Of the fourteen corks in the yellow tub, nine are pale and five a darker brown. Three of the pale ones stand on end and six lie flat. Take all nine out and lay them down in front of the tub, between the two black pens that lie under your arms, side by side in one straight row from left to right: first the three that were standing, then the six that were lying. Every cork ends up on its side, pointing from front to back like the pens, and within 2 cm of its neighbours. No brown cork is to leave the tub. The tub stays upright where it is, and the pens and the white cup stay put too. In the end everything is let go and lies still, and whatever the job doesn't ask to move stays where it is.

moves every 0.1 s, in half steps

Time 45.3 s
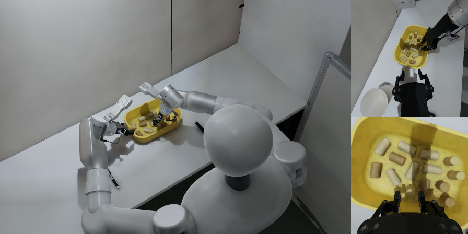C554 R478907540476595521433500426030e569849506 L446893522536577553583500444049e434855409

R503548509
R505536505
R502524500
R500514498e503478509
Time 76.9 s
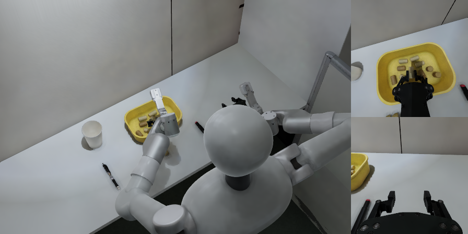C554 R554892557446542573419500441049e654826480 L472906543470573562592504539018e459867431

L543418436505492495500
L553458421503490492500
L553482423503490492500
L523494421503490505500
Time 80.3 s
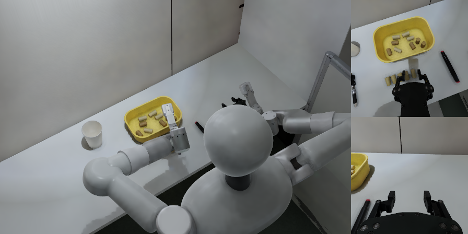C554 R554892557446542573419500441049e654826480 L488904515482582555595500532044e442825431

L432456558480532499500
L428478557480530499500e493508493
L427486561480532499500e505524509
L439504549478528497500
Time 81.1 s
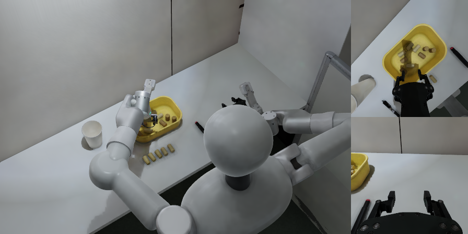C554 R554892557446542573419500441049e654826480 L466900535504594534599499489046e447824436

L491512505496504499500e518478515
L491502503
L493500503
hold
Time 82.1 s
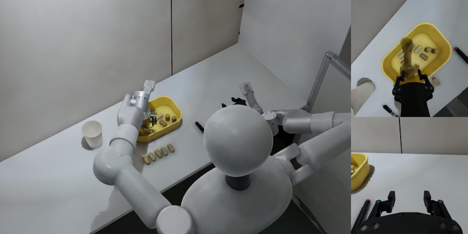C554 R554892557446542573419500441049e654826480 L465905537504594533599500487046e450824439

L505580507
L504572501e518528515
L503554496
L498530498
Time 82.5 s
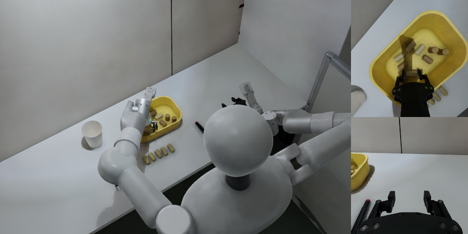C554 R554892557446542573419500441049e654826480 L466917538504594533599500487046e453829441

L501520496
L500508498500500500484
L500506498500500500484
L500504498500500500489
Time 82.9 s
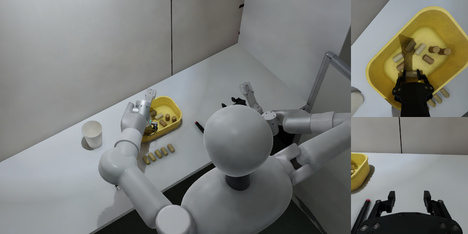C554 R554892557446542573419500441049e654826480 L466919538505594533599500487038e453830442

L498504498498500502493
L498494498498500500493
L498486498500500500493
L500448498500508500490
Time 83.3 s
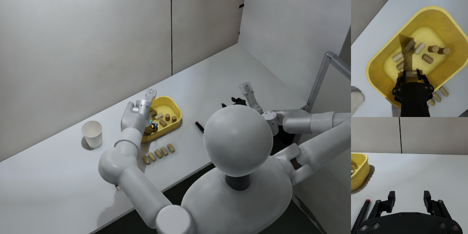C554 R554892557446542573419500441049e654826480 L467917537505595532599499486038e453828441

L500416500500516502490e499438496
L526404488499532504490e497422491
L549414469497542506490
L578446454495546503490
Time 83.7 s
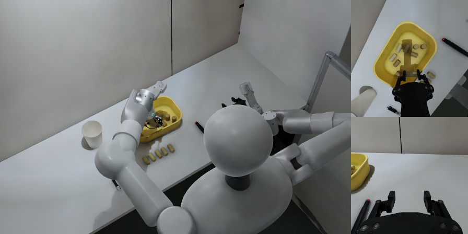C554 R554892557446542573419500441049e654826480 L473902534510595529594500466038e452816440

L587470447497546504490
L596502443498546502490
L592516444498546502490
L575552451495546503490
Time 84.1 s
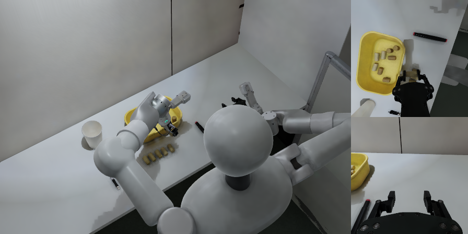C554 R554892557446542573419500441049e654826480 L493902522518596522575502433038e453810439

L560578465495546503490
L532580477495532503490
L510566489496520501490
L498540498498508500490
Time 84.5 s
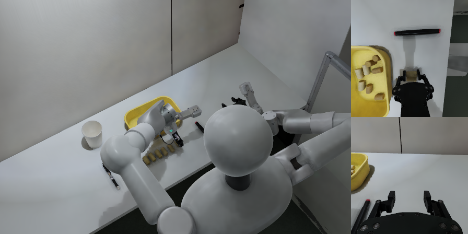C554 R554892557446542573419500441049e654826480 L499915518521596516559501419038e457814443

L500524498e494530501
L500508502e492522499
hold
hold
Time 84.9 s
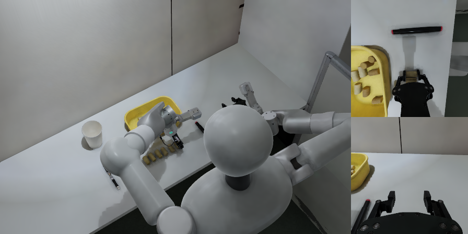C554 R554892557446542573419500441049e654826480 L499918518521597516559501419038e456818443

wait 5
L496508497
L494514497
L494512499500500500514
L496508499500500502509
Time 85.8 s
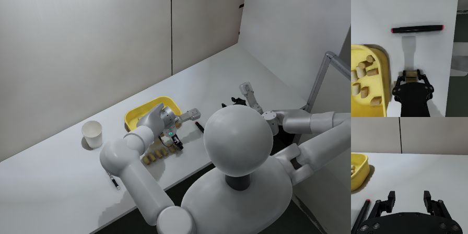C554 R554892557446542573419500441049e654826480 L498919518521596516559500419043e456819443

L498504500500500502506
L498504500e496510499
L500494500e492506497
L504480499
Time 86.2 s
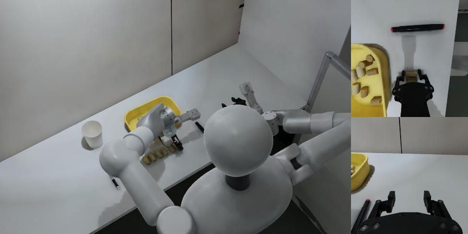C554 R554892557446542573419500441049e654826480 L498919518521597515559500419047e455819442

L497452504506488499500
L495428507511474498500
L480424521517464497500
L471432530519458495500
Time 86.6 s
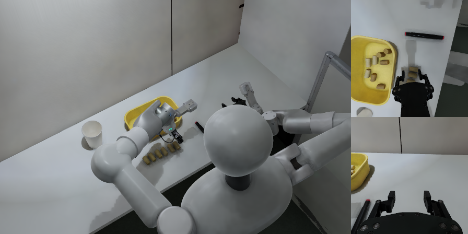C554 R554892557446542573419500441049e654826480 L497908520519595525572504430047e449817438

L458450536519456495500
L453464541517456495500
L448478544517454495500
L444484548517454495500
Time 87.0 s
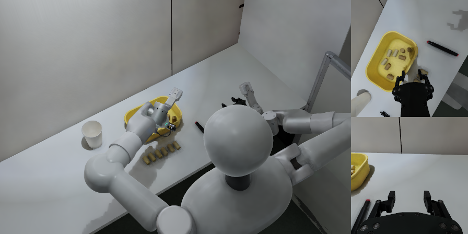C554 R554892557446542573419500441049e654826480 L486899529510589544593508463047e443822432

L444494548517456497500e494518497
L441496551519454497500e500518502
L439500549517454497500
L444504546517454495500
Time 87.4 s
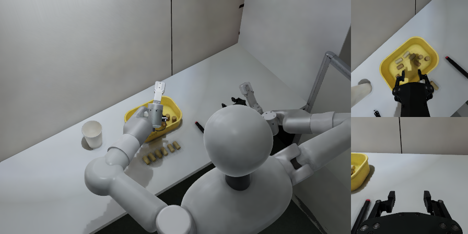C554 R554892557446542573419500441049e654826480 L473898540495582556600507498047e443827432

L446502548517454495500
L446506548517456497500
L450508547515458496500
L455512539513462496500
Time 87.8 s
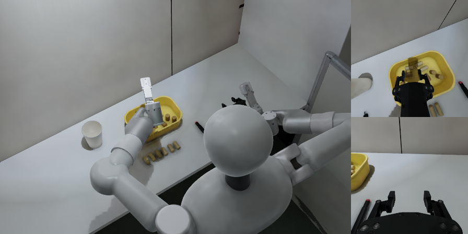C554 R554892557446542573419500441049e654826480 L462899549479576562595502530047e446833436

L472512526511474498500e520534513
L486514514506484499500e515530508
L495512505502492498500
L500504502
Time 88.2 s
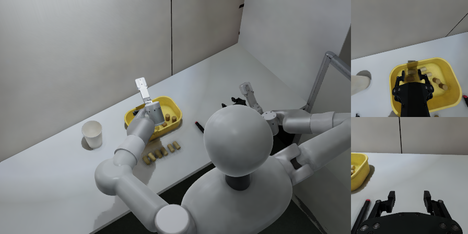C554 R554892557446542573419500441049e654826480 L459901552474574562592499540047e449837437

hold
hold
L499516506
L499534508
L501562506498500502500
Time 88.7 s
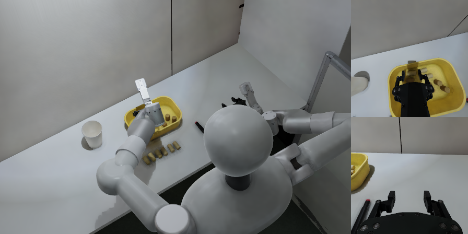C554 R554892557446542573419500441049e654826480 L458905553473573562591500540047e451839438

L499578504
L502570500
L500554498
L502530500
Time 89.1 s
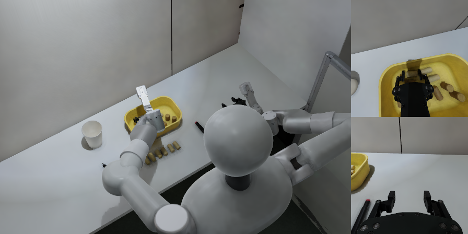C554 R554892557446542573419500441049e654826480 L458917554472574562591500541047e454844440

L502518498
L502506500500500500484
L502504500500500500484
L502502500500500500489
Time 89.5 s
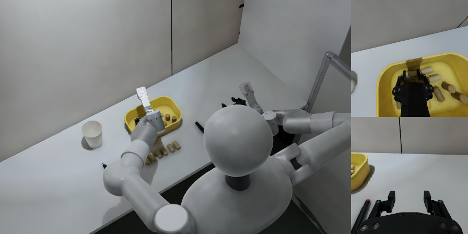C554 R554892557446542573419500441049e654826480 L458918554472574562591500541038e455845440

L500502500500500502493
L500492500500502502493
L500482498500502500493
L505450495496512501490e478484488
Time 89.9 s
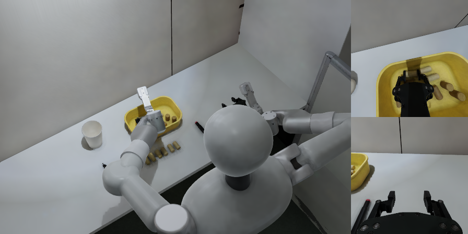C554 R554892557446542573419500441049e654826480 L459916553474575561592501538038e453844439

L509424493493522503490e468468483
L524418488493534503504
L540428476489544504500
L550446466487546506490
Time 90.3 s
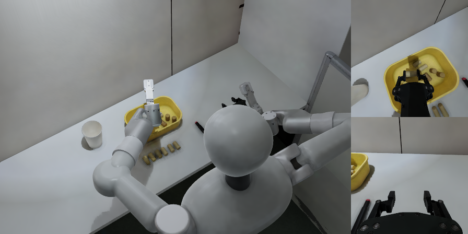C554 R554892557446542573419500441049e654826480 L466903549488579560599505513038e447836436

L557460461489546506490
L562476455487548504504
L562484453487548504500
L560490455487546506490
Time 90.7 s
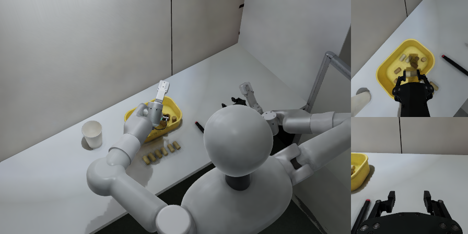C554 R554892557446542573419500441049e654826480 L478899541504583555598508482038e444829433

L562496453487546506490
L564502454487546506504
L566508454487548506500
L564518454487548506490
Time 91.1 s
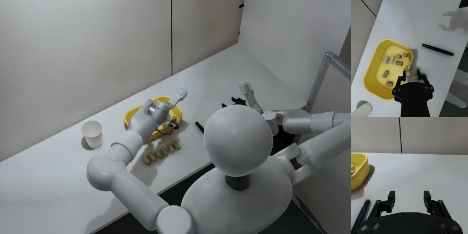C554 R554892557446542573419500441049e654826480 L493900530519589541583507445038e445822435

L560526455487546506490
L553544462487546506504
L544556469487548506500
L524562479487538504490
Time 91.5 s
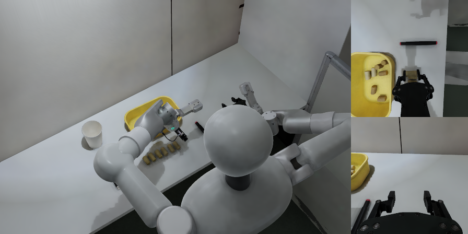C554 R554892557446542573419500441049e654826480 L504910522528593524560503420038e451820440

L510560489491528505490
L499544496495514503490
L501526496498504502504e503526505
L498510500e496518499
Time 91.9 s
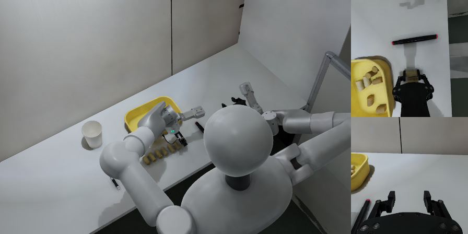C554 R554892557446542573419500441049e654826480 L505917522528594519552502414038e455823443

L502504498498500498490
L498500500
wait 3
L496506497
L492512497500500500504
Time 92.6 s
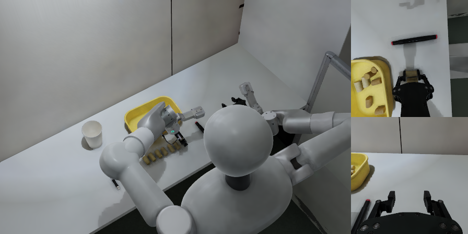C554 R554892557446542573419500441049e654826480 L504918522528594519552502414038e455824443

L494512497500500500514
L496508499500500500509
L498504502500500500506
L498502502
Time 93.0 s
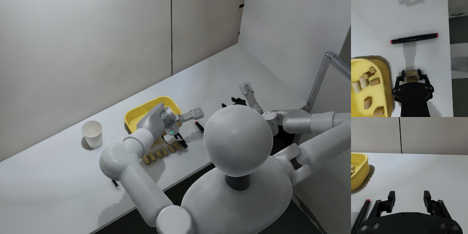C554 R554892557446542573419500441049e654827480 L504919522528594519552502415047e455824442

R492500501 L498494500
R484502501 L500486498
R459502504 L488452500502496498500
R440500507 L476422500505490495500e461476467
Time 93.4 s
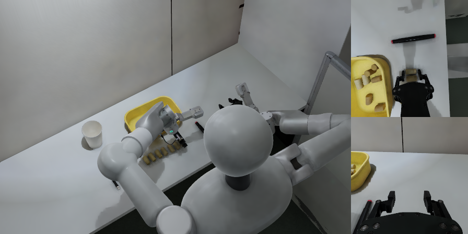C554 R549893557447543573419500441049e652834482 L502914521529594520553501415047e452822440

R410500506 L443414503510484489500e438480445
R389502509 L421422499512480486500
R373504508494500499500 L397440500512478488500
R373504510491500494500 L393452499514478488500
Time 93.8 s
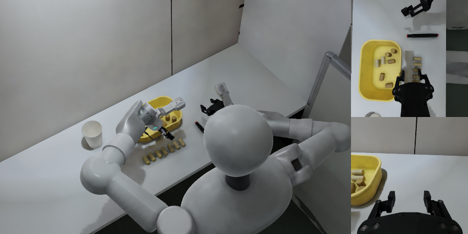C554 R528896558448546572419501441049e638855490 L486900520534589531564502423047e440819428

R371500508487498494510 L387466496512478486500
R373504506481498491510 L383470497512478486500
R373502508482498489507 L383474497512476488500
R373502510482498487500 L383476495512476488500e466522436
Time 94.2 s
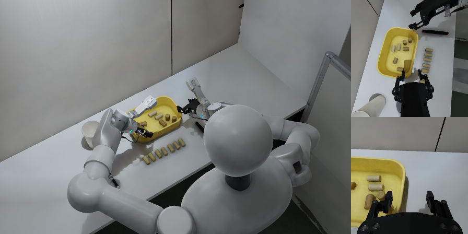C554 R503898559452560564420500440057e612866498 L463894520536582544576502435047e431820414

R373504510482498487500e346514524 L395480495510480487500e474524447
R373504508482498487500e344498513 L406482495510482487500
R383504508483500489494 L436486498507488493500
R395500509485500490494 L458492499503490494500
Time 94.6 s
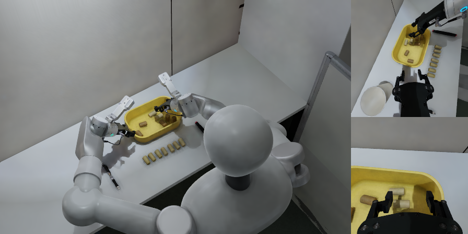C554 R479900560458572555420500440055e583866502 L447891519536577552582500443047e427823406

R428502505489500492500 L484496501
R453498503493498495500 L492498499
R481500503
R492496501
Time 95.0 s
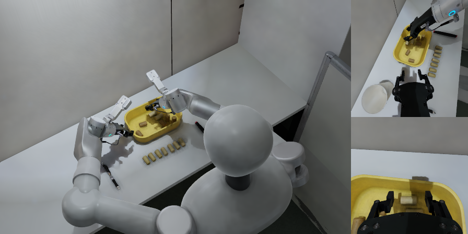C554 R471900561460576552421500439053e572861501 L446891519536577553583500444047e427823406

hold
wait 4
R494518501
R491534503
R493560503
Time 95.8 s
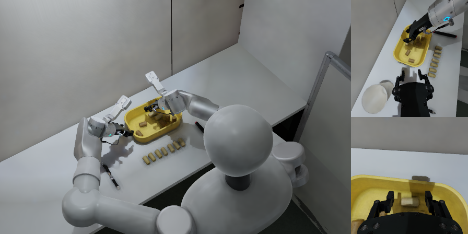C554 R469904562459575552421499439053e571862501 L446891519536577553583500444047e427823406

R496578501
R502572498
R504554499
R502530500
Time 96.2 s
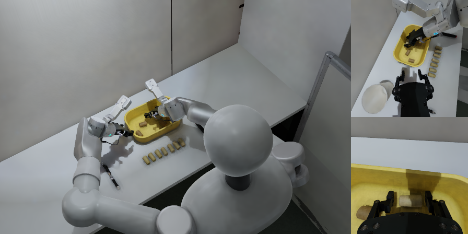C554 R469916562460575552421499439053e570864499 L446891519536577553583500444047e427823406

R500518498
R500506500502500500478
R500506500502500500478
R500504498500500500485
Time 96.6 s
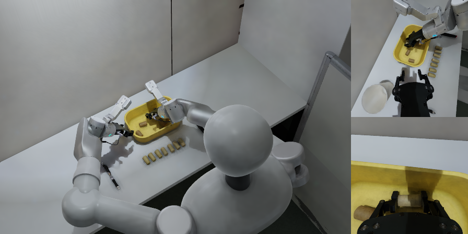C554 R469917562459575552421500439038e570864499 L446891519536577553583500444047e427823406

R502502498500500500493
R502492500500500500493
R502482500500500500493
R504448501499488496490
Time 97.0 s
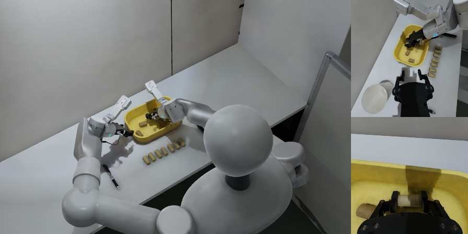C554 R469917561460575552421500438038e570864499 L446891519536577553583500444047e427823406

R504420501497476491490
R519414493500466488504
R534428475499458484500
R550452464499454482490
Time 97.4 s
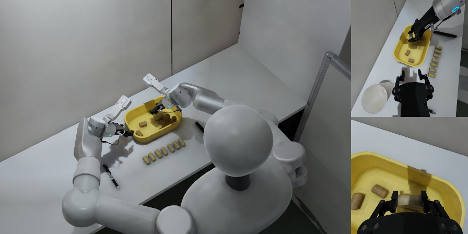C554 R474902556456582536443505418038e578854506 L446891519536577553583500444047e427823406

R555464458499454482490
R562480455499454482504e567422535
R562484453499454482500e564408531
R569490459501454480490
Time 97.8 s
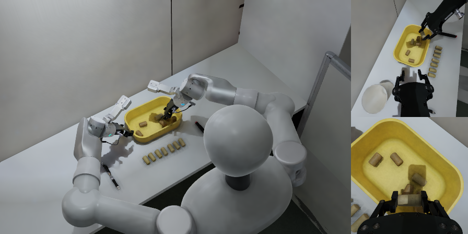C554 R486899545457588519475508404038e590840512 L446891519536577553583500444047e427823406

R566496454499454480490
R566502452499454480504
R564506454499454480500e526416502
R564516454499454480490e516426499
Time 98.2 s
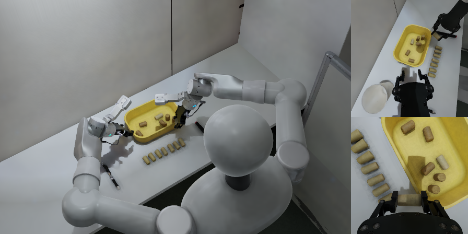C554 R497900535465593504506507400038e596826514 L446891519536577553583500444047e427823406

R565524460501454480490
R555544462499454480504
R546556469497454479500
R525562482497462483490
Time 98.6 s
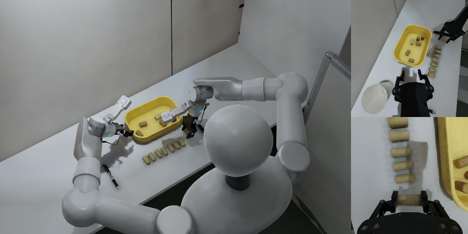C554 R508909526480598493543502410038e595819513 L446891519536577553583500444047e427823406

R513564496498470486490
R506546499499484492490
R502528498
R500510500500500500504
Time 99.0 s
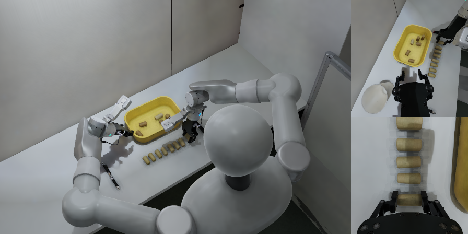C554 R510917526486598490552499414038e590820513 L446891519536577553583500444047e427823406

R500504500
R500502500500500500490
hold
R496508497
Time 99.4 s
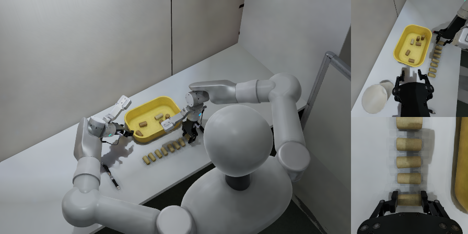C554 R510917526486598490552499414038e589821513 L446891519536577553583500444047e427823406

R492512497500500500504
R494510497500500500514
R496506499500500500509
R498504500500500500506
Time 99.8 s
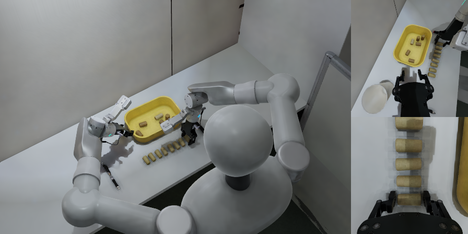C554 R509919526486599490552499414047e589821513 L446891519536577553583500444047e427823406

hold
R500492500
R498482500
R498456502501512504500
R497438504501524506500
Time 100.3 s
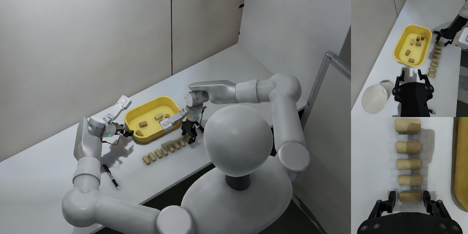C554 R509916525486599491549499413047e590820513 L446891519536577553583500444047e427823406

R488432512503536509500
R479438517503544509500
R472448524502544511500
R467456531502546511500
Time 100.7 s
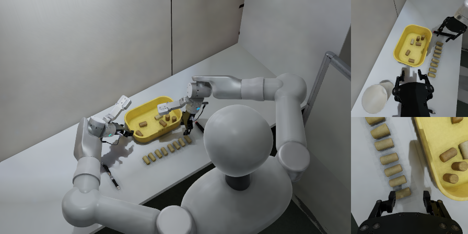C554 R506903529478598498521503402047e595819513 L446891519536577553583500444047e427823406

R466470535501546508500
R461478540501546508500
R460488536500542510500e474508500
R464490537503540509500
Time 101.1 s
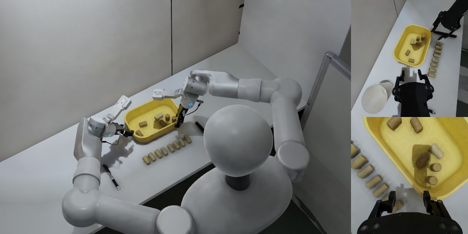C554 R498898538473596508483504402047e591825514 L446891519536577553583500444047e427823406

R466494545503542507511
R461498540501542508511
R461502540501544508508e458492495
R459500542503546509500e452478494
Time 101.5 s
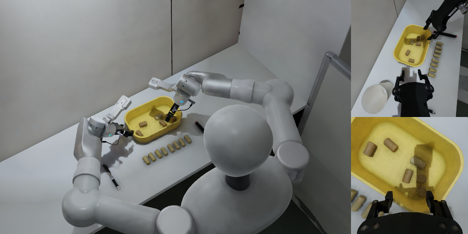C554 R489898546471594518452502412057e584827513 L446891519536577553583500444047e427823406

R465498553505548505500
R462502549503546507500
R465508543503542507494
R470514536501538506494
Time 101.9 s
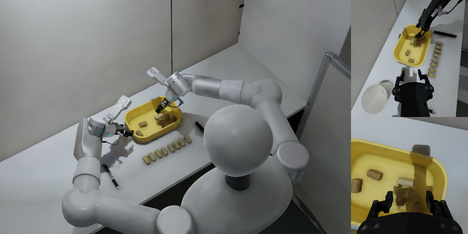C554 R483898555474592528429501430056e574827511 L446891519536577553583500444047e427823406

R480514523499526504495
R488512510500516502500e483538493
R495506505500508502500e496534497
R495506495
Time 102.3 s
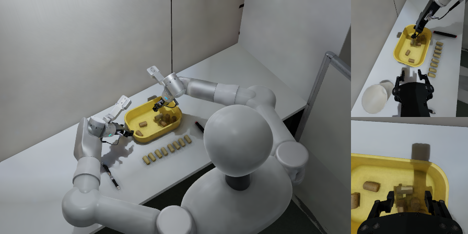C554 R480901558476592531420500440052e569833510 L446891519536577553583500444047e427823406

hold
hold
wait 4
R492516501
R484532501
